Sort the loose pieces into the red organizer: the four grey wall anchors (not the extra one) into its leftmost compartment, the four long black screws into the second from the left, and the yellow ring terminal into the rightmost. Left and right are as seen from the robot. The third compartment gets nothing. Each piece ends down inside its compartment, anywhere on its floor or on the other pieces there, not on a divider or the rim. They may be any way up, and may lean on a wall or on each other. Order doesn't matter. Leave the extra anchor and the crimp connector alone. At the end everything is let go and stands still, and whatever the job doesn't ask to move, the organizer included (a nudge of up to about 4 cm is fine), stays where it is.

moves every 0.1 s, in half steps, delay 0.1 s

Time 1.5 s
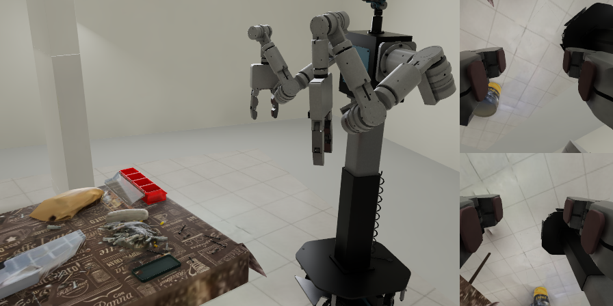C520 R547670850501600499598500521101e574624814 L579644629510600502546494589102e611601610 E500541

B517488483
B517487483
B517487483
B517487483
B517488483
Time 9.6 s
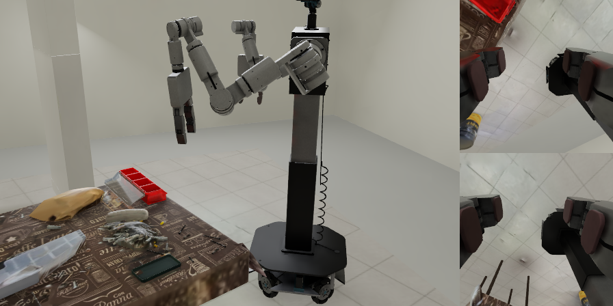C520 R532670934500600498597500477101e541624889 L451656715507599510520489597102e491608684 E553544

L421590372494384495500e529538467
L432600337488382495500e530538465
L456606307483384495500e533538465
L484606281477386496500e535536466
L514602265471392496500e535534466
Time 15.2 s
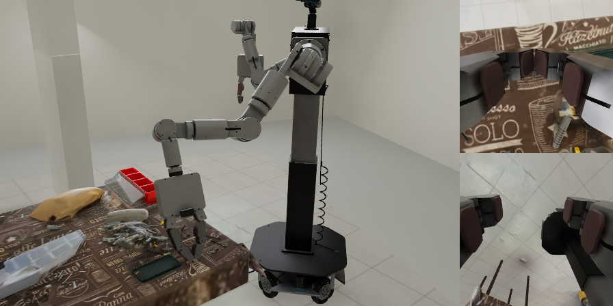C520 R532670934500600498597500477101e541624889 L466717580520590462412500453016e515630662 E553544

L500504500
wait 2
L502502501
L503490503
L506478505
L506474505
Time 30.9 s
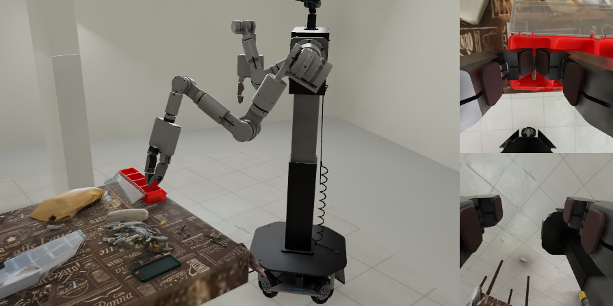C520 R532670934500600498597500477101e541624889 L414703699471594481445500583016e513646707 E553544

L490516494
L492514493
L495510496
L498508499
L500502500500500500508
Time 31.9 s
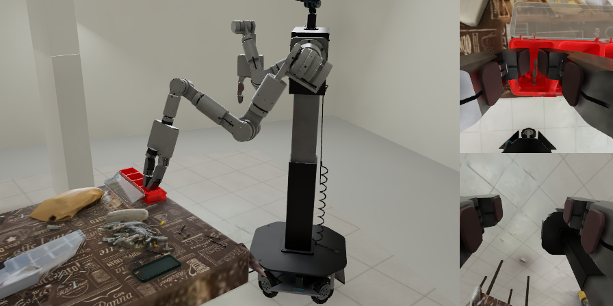C520 R532670934500600498597500477101e541624889 L413704697472594481444500583023e512645706 E553544

L497478500
L498490499
hold
hold
hold
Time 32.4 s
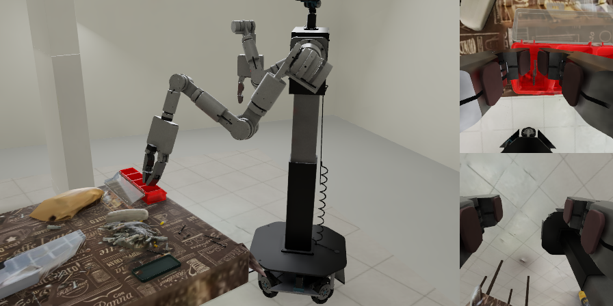C520 R532670934500600498597500477101e541624889 L412701697471594481444500583023e510643706 E553544

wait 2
L502500480500492500500e497498497
L511500424500472500500e497494492
L527500354499444502500e495492482
L553500297499420502500e494488473
L589502264499402502500e491486468
L628506259496392502500e492486467
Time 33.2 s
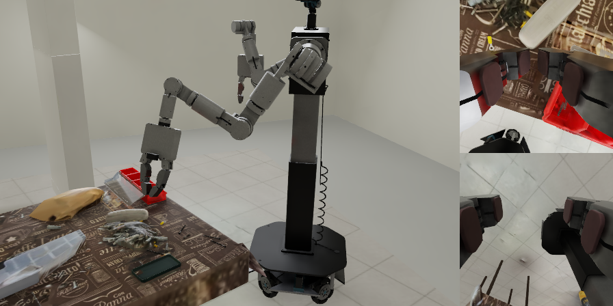C520 R532670934500600498597500477101e541624889 L421701663483593469412500548023e509642702 E553544

L664510279496388502500e495486466
L686514315497390500500e495484466
L693518355496396499500e494484468
L682520399495406496500e495484472
L657520439497422495500e496486478
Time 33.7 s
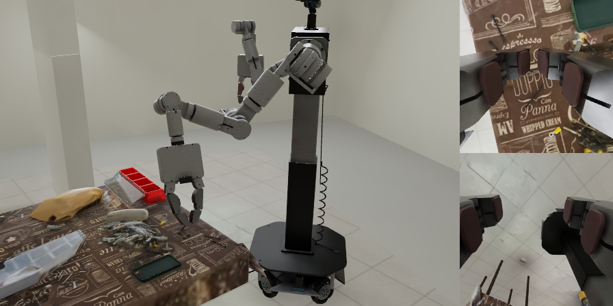C520 R532670934500600498597500477101e541624889 L466704614519592465412499452023e508638694 E553544

L620516467498444496500e498490485
L570510487500468497500e498496493
L525504496500488500500e500498497
L504502498
hold
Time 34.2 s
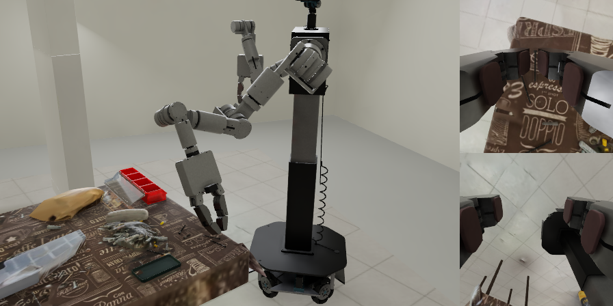C520 R531670934500600498597500477101e541624889 L488707607532591473435500424023e508636690 E553544

hold
hold
L500516497e503504500
L501550496e511514502
L504560496e514516502
L506532500e508510499
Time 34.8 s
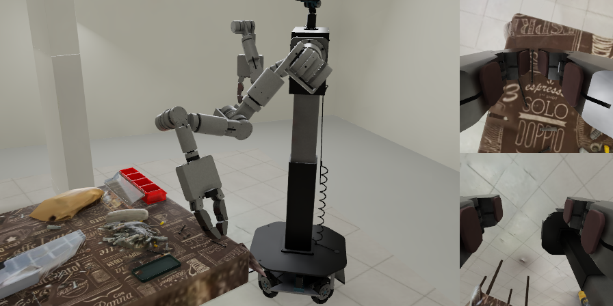C520 R531670934500600498597500477101e541624889 L488712605532591472435499424023e509637691 E553544

L501508501
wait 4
L500502500
L501504501
hold
L499504501
L500504500
L501504501
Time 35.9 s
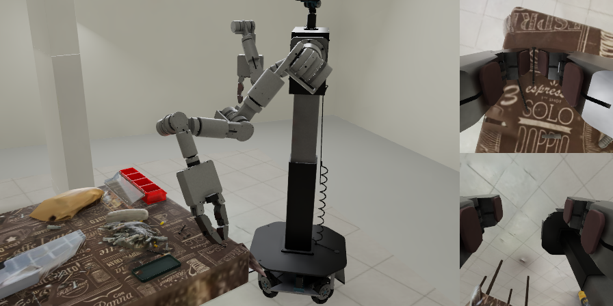C520 R532670934500600498597500477101e541624889 L488715605532591472435500424023e510639691 E553544

L501504501
L499506501
hold
L500504500
L500504500
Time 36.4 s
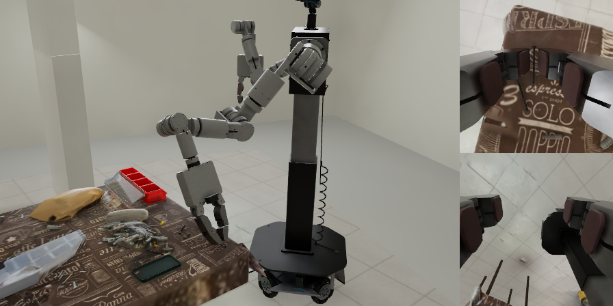C520 R532670934500600498597500477101e541624889 L488716606532591472435500424023e510639691 E553544

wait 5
L501502501
L503504503
L501504501500500500493
L500504500500500500493
hold
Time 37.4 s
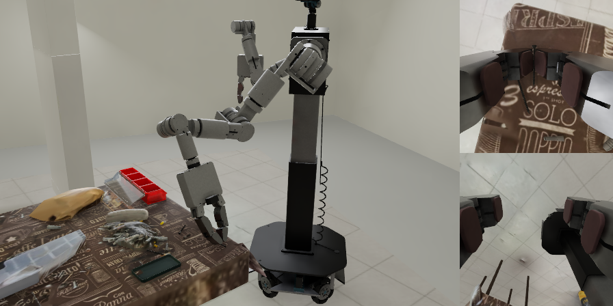C520 R532670934500600498597500477101e541624889 L488717606532591472435500424016e511639691 E553544

L500504500
hold
hold
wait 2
L503490503
L505478507
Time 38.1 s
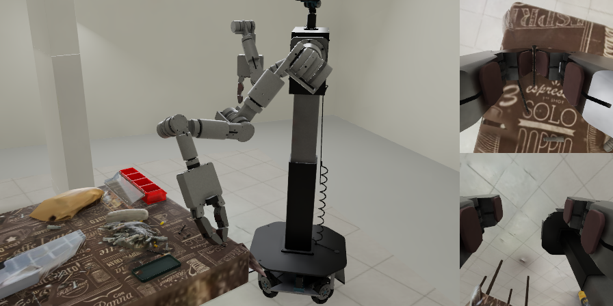C520 R532670934500600498597500477101e541624889 L488717606532591472435500424016e511639691 E553544

L506474508
L505474507
L502484504
L502482504
L505476507
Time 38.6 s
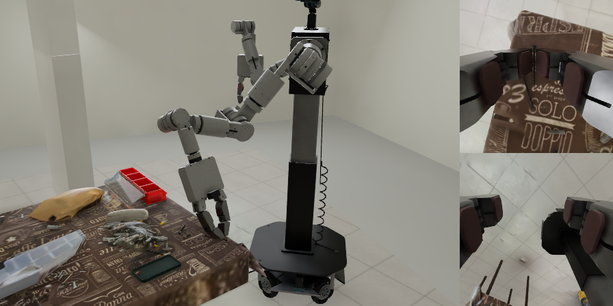C520 R532670934500600498597500477101e541624889 L490712608532591473436500424016e510639692 E553544

L505474507
L505474507
L502482504
L500494500
hold
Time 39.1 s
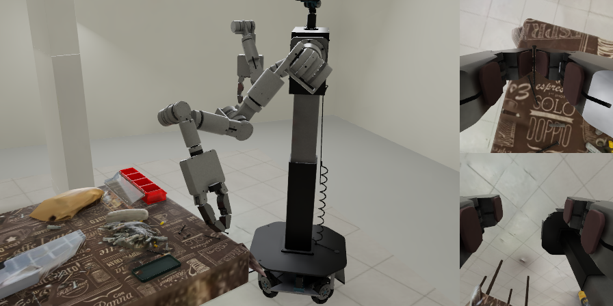C520 R532670934500600498597500477101e541624889 L491707609532591473436500424016e509639693 E553544

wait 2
L489498504500506500500e499500501
L454496513501520501500e499500507
L408494528503538503500e497500513
L367492548503556503500e494500522
L336488577504570504500e493502529
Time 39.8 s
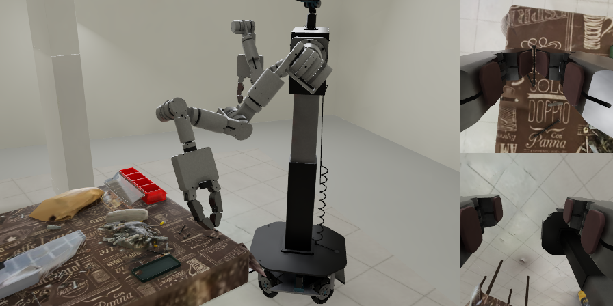C520 R531670934500600498597500477101e541624889 L478705613525591468421500439016e509639695 E553544

L317486613504582504500e492502533
L309486649503592503500e494502537
L315486686504596501500e493500542
L333486713503598500500e491498543
L361486732503596500500e493498544
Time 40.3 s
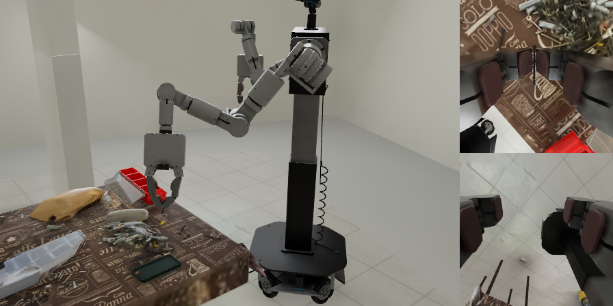C520 R531670934500600498597500477101e541624889 L430702651494593464401500515016e507639704 E553544

L393488736501590499500e494496543
L426488723501580498500e495496539
L455492693501566498500e498498533
L477494647500550500500e499498526
L489496589500530500500e500500516
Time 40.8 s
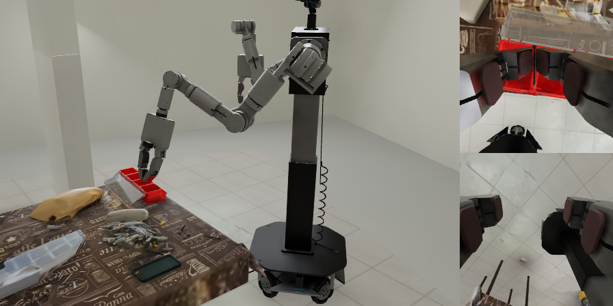C520 R532670934500600498597500477101e541624889 L407699707473594478437500578016e505638714 E553544

L497500534500510500500e500500506
L499500507
hold
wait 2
L494510495
L489520491
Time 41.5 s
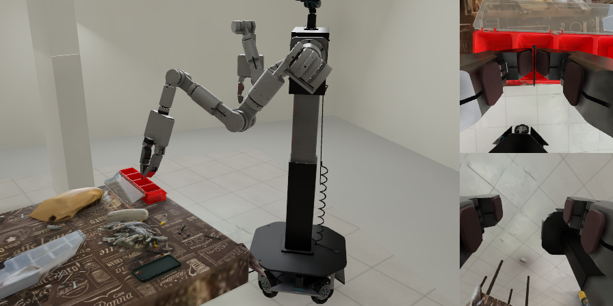C520 R532670934500600498597500477101e541624889 L406699715471594481444500583016e505638716 E553544

L488524489
L488522489
L491520489
L492518491
L492516493
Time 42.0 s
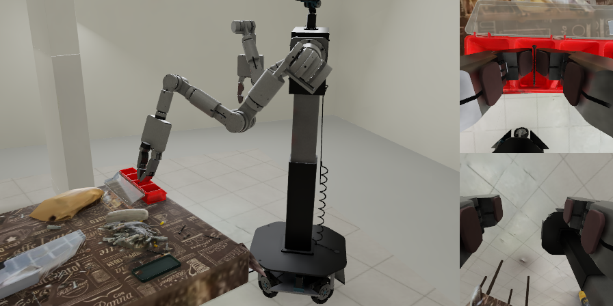C520 R532670934500600498597500477101e541624889 L403704713471594481444500583016e505638714 E553544

L492512493
L495510496
L498508499
L500502500500500500508
L500498500500500500508
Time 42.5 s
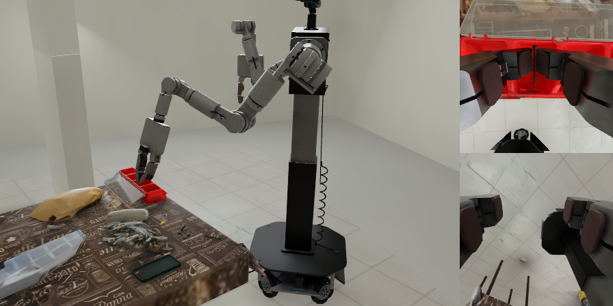C520 R532670934500600498597500477101e541624889 L402707712471594481444500583018e505638714 E553544

L500486500
L500476500
L500470500
L500470500
L499480502
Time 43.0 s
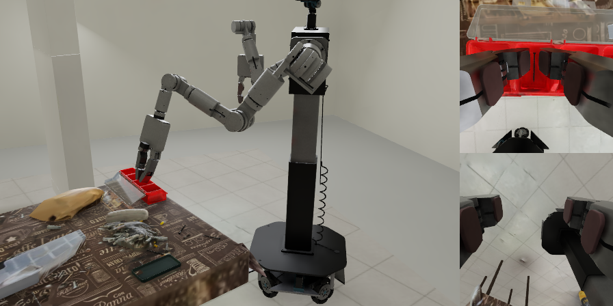C520 R532670934500600498597500477101e541624889 L402702712472594481444500583023e504637714 E553544

L499492502
hold
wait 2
L499502477500496500500e500500494
L496502419497482500500e497498482
L502504345496462502500e496496468
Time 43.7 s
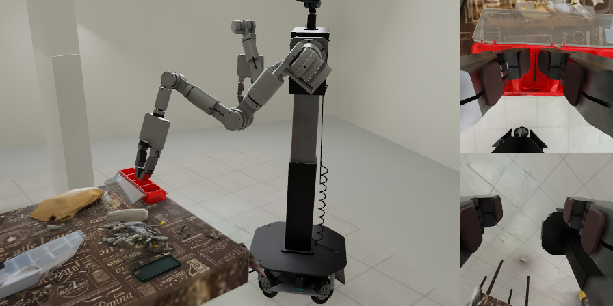C520 R532670934500600498597500477101e541624889 L402701708472594480442500581023e503636712 E553544

L515504282495448503500e498496453
L541504241495438503500e499494443
L568504222495430503500e500492436
L596504226495430503500e500488436
L618504247496432502500e503488439
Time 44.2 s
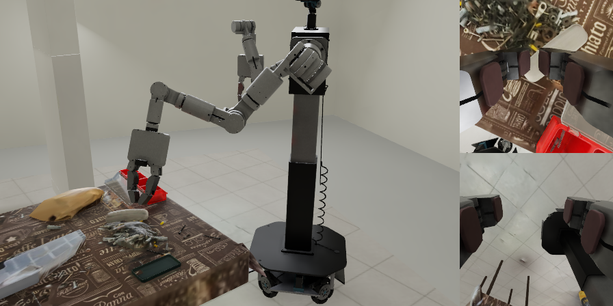C520 R532670934500600498597500477101e541624889 L412702647485592463409501541023e503634700 E553544

L627506285496438502500e503488444
L619504331496448502500e505490454
L597506380499462502500e503492466
L559506432500478500500e500492479
L525502474500490500500e499496492
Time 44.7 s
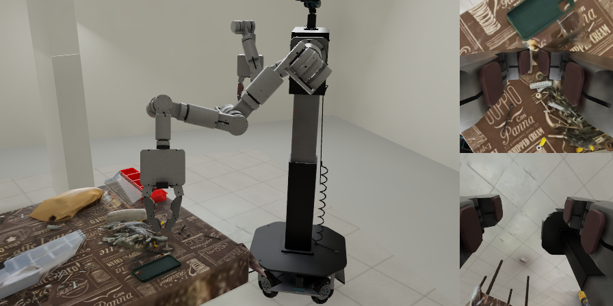C520 R531670934500600498597500477101e541624889 L441703600503590457400501495024e504632688 E553544

L504500496
hold
hold
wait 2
L500524500e506508500
L497566503e516520503
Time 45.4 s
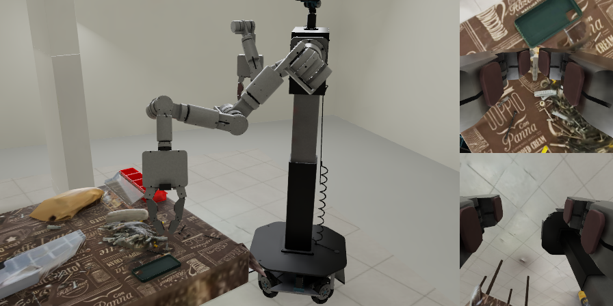C520 R531670934500600498597500477101e541624889 L442703598503590457400500492024e504632687 E553544

L500576506e516522506
L504542504e510512504
L501512501
hold
hold
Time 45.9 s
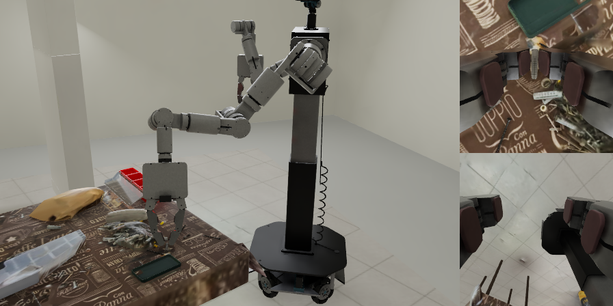C520 R531670934500600498597500477101e541624889 L442714599504590457400501492024e507635688 E553544

hold
L500502500500500500506
L500506500500500500506
L500506500
L500506500
L500508500
L500508500
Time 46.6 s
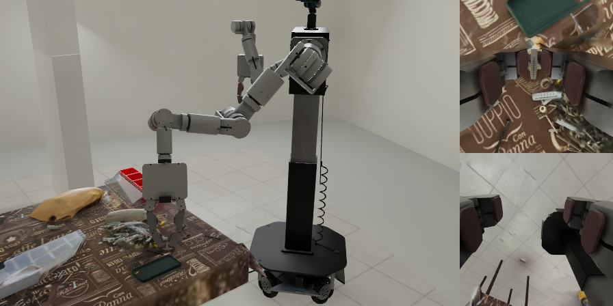C520 R531670934500600498597500477101e541624889 L442715598504590457400500492030e507635688 E553544

L500508500
L500508500
L501508501
L501506501
L500506500500500500490
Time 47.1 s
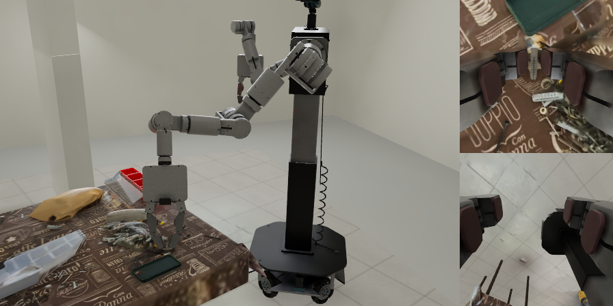C520 R531670934500600498597500477101e541624889 L442716598504590457400500492030e507635688 E553544

L500504500500500500490
hold
L500504500
hold
hold
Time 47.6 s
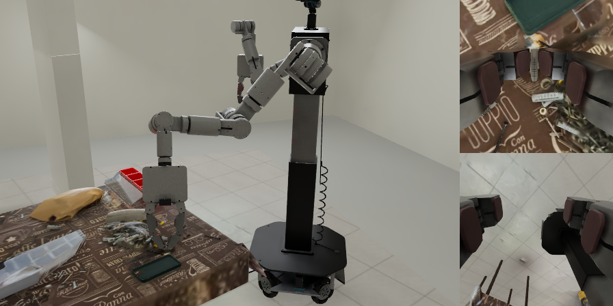C520 R531670934500600498597500477101e541624889 L442717598503590457400500492020e507635688 E553544

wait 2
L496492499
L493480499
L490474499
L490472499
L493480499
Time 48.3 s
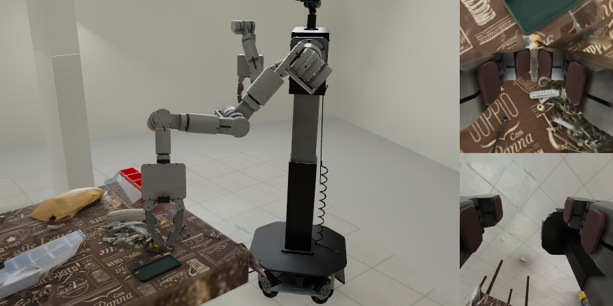C520 R531670934500600498597500477101e541624889 L441715599504590457400500492019e506634688 E553544

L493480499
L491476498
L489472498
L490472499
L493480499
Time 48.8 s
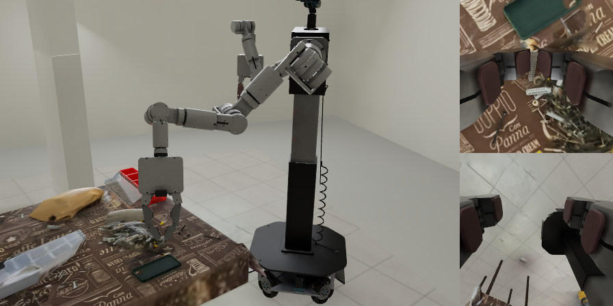C520 R531670934500600498597500477101e541624889 L439708599503591458400500492019e503630687 E553544

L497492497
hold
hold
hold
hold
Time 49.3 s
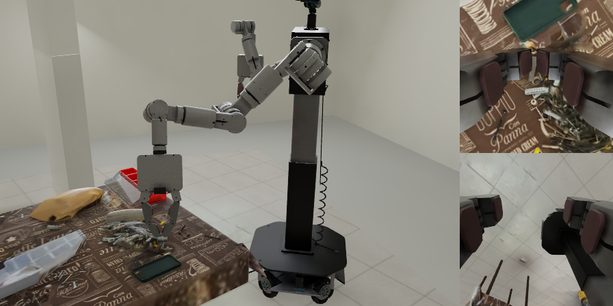C520 R532670934500600498597500477101e541624889 L438707599503591458400500492019e503629687 E553544

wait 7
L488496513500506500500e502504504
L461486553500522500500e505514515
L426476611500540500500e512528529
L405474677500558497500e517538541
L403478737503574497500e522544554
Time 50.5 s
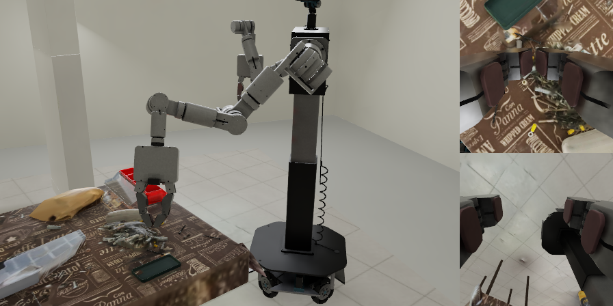C520 R531670934500600498597500477101e541624889 L427702615495590457401501514019e504633691 E553544

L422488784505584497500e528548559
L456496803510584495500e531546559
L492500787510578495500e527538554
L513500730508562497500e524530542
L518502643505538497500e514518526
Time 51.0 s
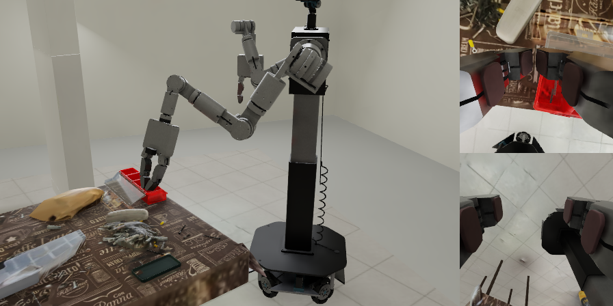C520 R532670934500600498597500477101e541624889 L414699687473593476435501576019e510643704 E553544

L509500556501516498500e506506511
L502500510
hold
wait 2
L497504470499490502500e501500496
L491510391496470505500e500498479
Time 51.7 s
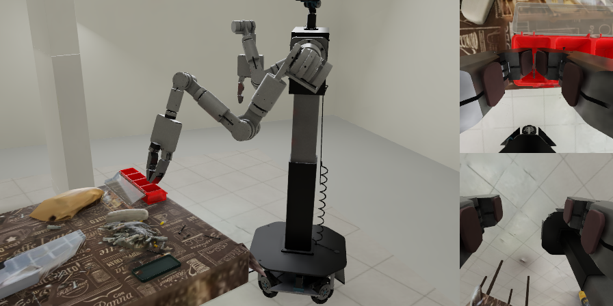C520 R532670934500600498597500477101e541624889 L416699699472594480444500583019e512645706 E553544

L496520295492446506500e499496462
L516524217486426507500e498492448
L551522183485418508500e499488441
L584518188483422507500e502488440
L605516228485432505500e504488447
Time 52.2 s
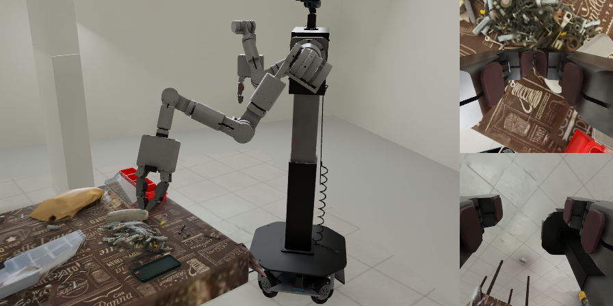C520 R532670934500600498597500477101e541624889 L421705636484589457408502539019e512643696 E553544

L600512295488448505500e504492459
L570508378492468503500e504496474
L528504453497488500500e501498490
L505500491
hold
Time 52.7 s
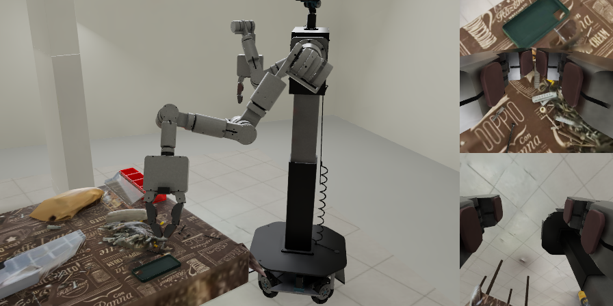C520 R531670934500600498597500477101e541624889 L440706597498585447400501506019e513642688 E553544

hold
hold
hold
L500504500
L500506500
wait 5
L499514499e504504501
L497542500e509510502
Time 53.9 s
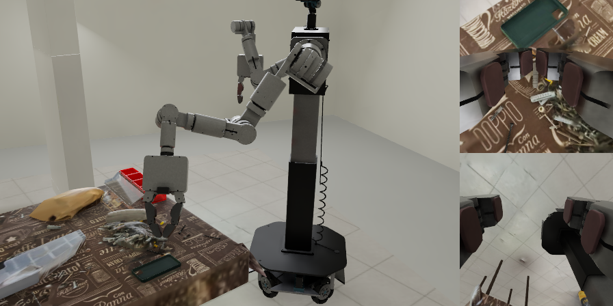C520 R531670934500600498597500477101e541624889 L439707597497584447400501506019e513642688 E553544

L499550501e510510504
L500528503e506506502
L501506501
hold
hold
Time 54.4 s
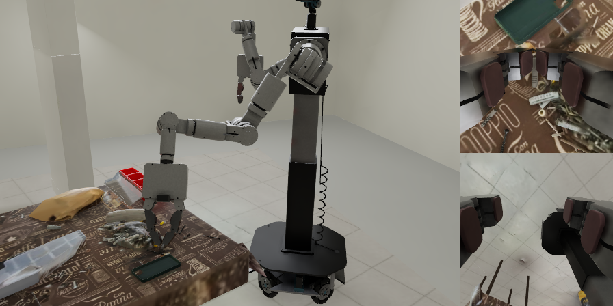C520 R531670934500600498597500477101e541624889 L439714597497584447400501506019e514643688 E553544

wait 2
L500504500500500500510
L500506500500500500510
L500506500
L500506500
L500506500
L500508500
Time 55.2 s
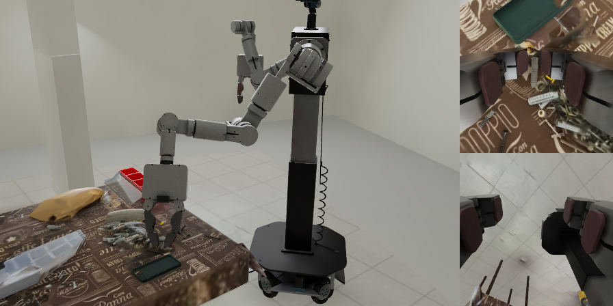C520 R531670934500600498597500477101e541624889 L438715597497584447400501506029e515643688 E553544

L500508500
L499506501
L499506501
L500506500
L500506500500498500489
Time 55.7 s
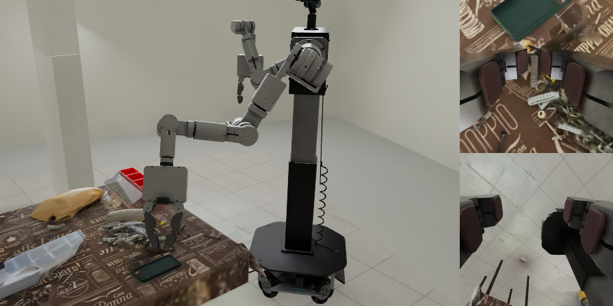C520 R531670934500600498597500477101e541624889 L438716597497585447400501506029e515643688 E553544

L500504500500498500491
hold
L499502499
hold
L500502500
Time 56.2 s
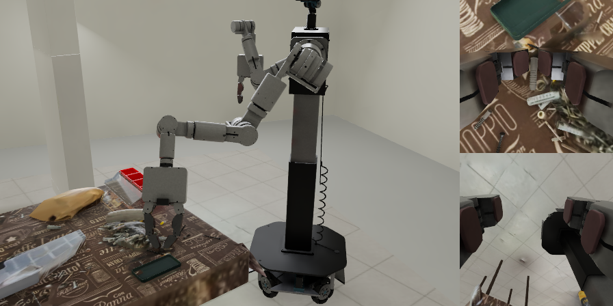C520 R531670934500600498597500477101e541624889 L438717598498585447400501505020e515643688 E553544

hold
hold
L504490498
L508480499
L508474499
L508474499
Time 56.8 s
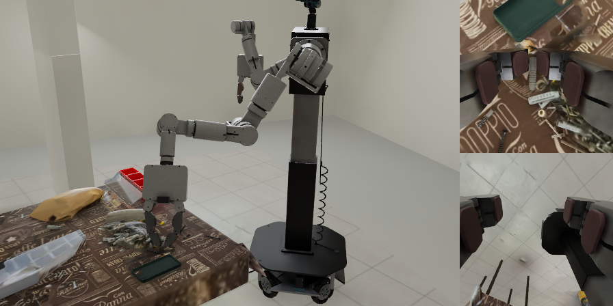C520 R531670934500600498597500477101e541624889 L439715598498585447400501505019e515643688 E553544

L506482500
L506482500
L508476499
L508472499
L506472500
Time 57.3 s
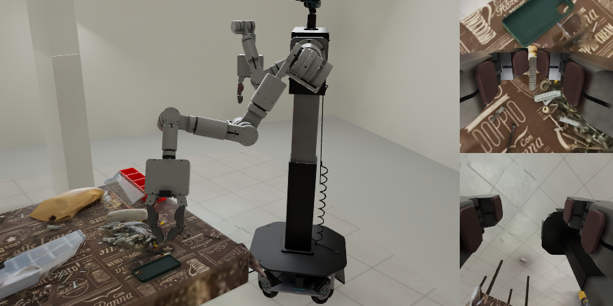C520 R531670934500600498597500477101e541624889 L441709598498585447400501505019e515643688 E553544

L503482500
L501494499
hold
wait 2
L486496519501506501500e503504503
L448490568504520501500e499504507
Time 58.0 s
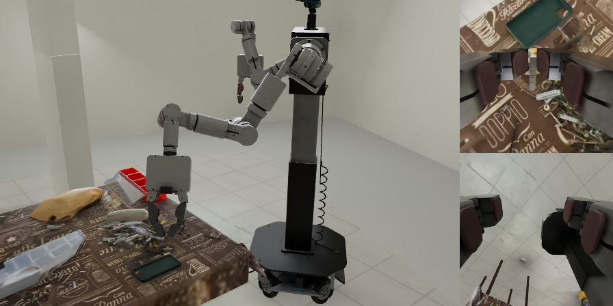C520 R531670934500600498597500477101e541624889 L441706598497585447400500506019e514643689 E553544

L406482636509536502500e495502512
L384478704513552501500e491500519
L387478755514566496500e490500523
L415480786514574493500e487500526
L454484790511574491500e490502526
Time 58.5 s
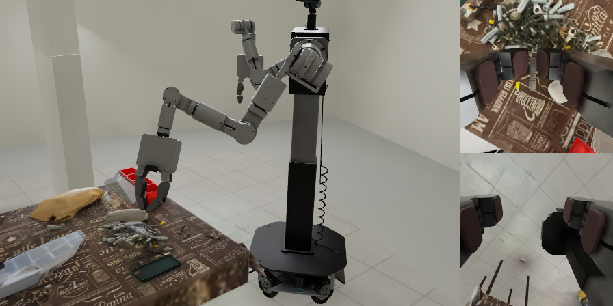C520 R531670934500600498597500477101e541624889 L418701646478590462412499548019e513643692 E553544

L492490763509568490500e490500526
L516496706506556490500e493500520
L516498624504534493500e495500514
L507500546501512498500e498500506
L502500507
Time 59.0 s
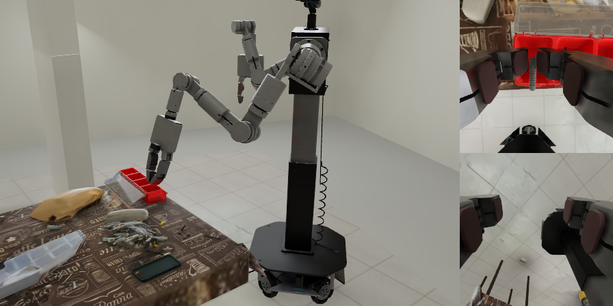C520 R532670934500600498597500477101e541624889 L416700699472594481444500583019e511644698 E553544

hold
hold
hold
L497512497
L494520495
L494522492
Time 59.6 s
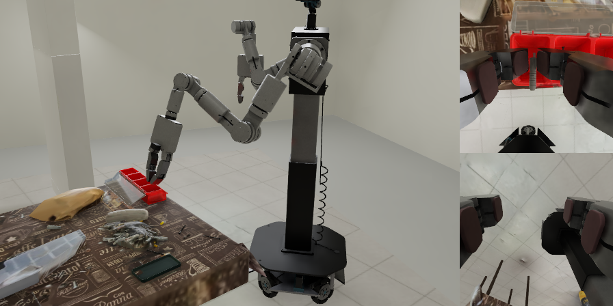C520 R532670934500600498597500477101e541624889 L416701700471594481444500583019e511644698 E553544

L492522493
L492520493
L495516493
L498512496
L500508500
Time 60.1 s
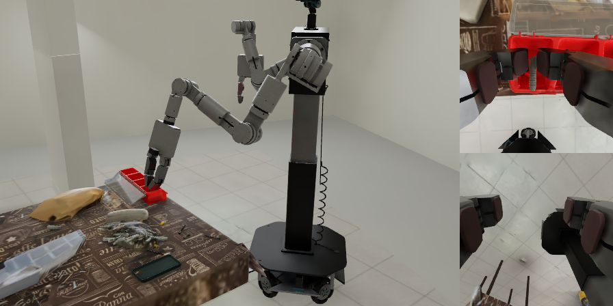C520 R532670934500600498597500477101e541624889 L414705698471594481444500583019e512645696 E553544

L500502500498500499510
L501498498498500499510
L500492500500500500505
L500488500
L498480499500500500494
